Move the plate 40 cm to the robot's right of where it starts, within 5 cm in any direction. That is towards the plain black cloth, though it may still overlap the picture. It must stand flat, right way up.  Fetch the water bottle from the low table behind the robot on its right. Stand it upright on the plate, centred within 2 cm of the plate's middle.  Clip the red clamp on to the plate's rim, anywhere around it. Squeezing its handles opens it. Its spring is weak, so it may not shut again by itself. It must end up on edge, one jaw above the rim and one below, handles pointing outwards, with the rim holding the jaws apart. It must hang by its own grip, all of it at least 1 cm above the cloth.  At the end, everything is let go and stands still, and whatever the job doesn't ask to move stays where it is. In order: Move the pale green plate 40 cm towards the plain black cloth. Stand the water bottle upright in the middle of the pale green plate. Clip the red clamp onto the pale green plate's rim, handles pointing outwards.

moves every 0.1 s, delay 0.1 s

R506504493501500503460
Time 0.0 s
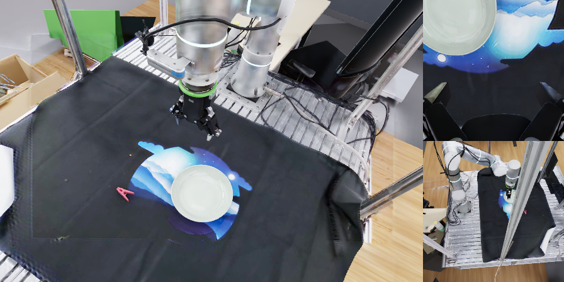C553 R507655370503600503586499449093e554504465

R513507485503500505460
R530516472506497509460
R540521462507497513460
R552526454509494514469
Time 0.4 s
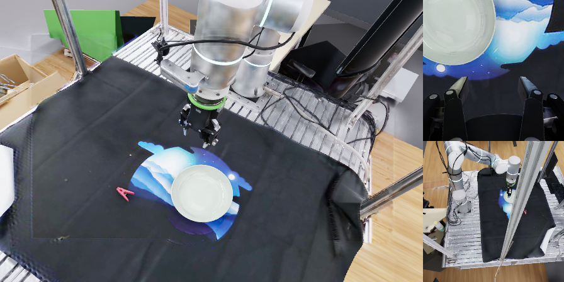C553 R512659361489599509583514446052e555506455

R556529452510494515473
R556530448510494516489
R556530447510494515500
R556530446510495515500
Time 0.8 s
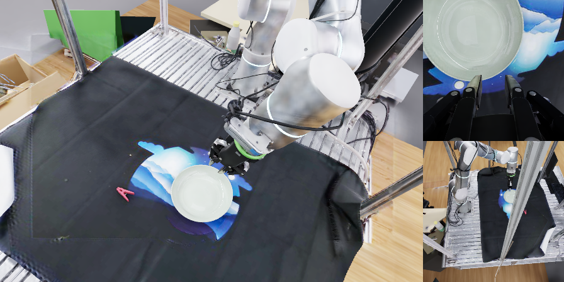C553 R529668344466592522578540452025e562515430

R553530444509496516500
R539537453507497514500
R526545464506497511500
R505539486504498507500
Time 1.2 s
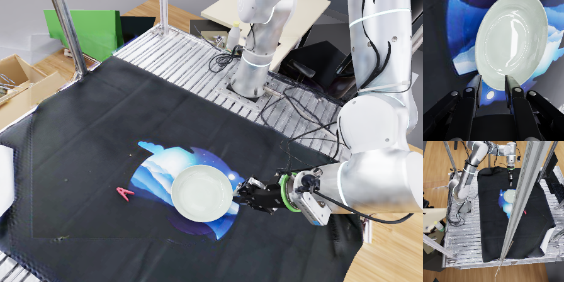C553 R543682327448580530569560460025e575533405

R493530498501499503500
R491514503
R493504503
R497500500
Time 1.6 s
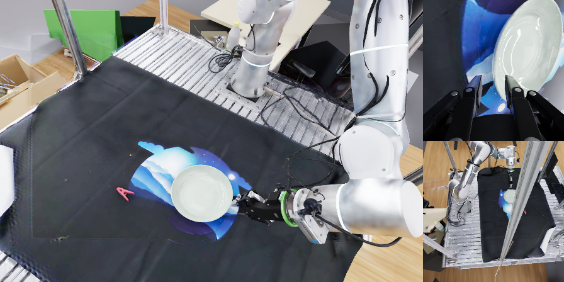C553 R542687327447579530569561461025e579539400

hold
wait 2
R495506501
R492511503
R488515508
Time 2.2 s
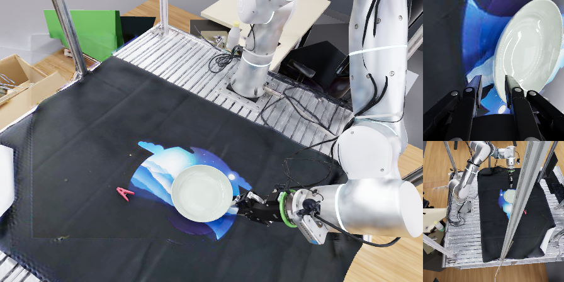C553 R541689327447579530569561460025e578539400

R487516510
R487515509
R489514508
R493508506501501501474
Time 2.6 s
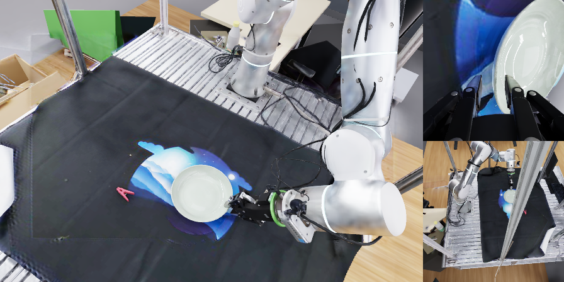C553 R537694329447579530569561460025e577540399

R496504504501501501474
R499502501501500500475
R500501500500500500493
R500500500500500500494
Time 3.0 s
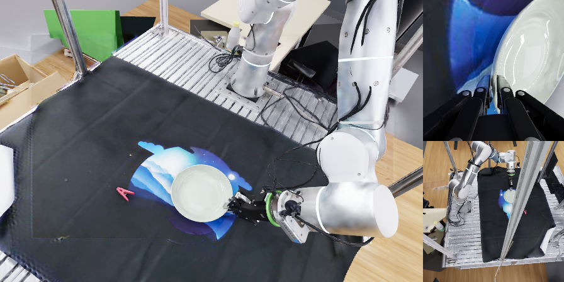C553 R536695330446579531568562461005e577540398

R500500500500500500495
R500500500500500500494
hold
R497490502
R495480503
R478475512
R464476519
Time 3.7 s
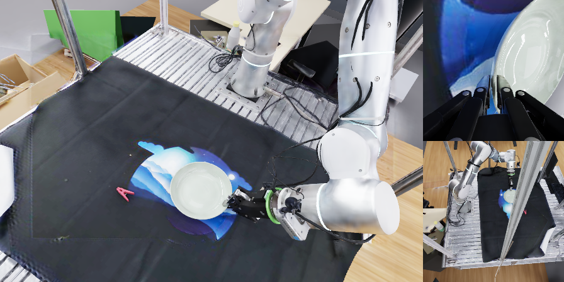C553 R534691331447579530569561461005e575537401

R446485530
R437493536
R434497541
R434497543
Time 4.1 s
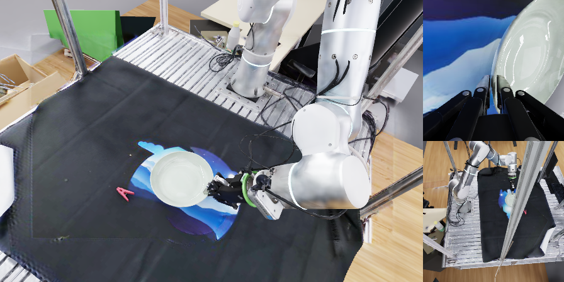C553 R514687342446579529569561461005e568530408

R435497542
R435497542
R435498542
R435498543
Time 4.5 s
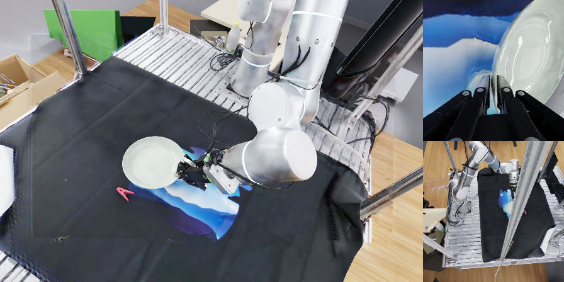C553 R490687355446579529569561462005e559525413

R435498543
R435498543501503500495
R437498542501503500495
R437498541500503501495
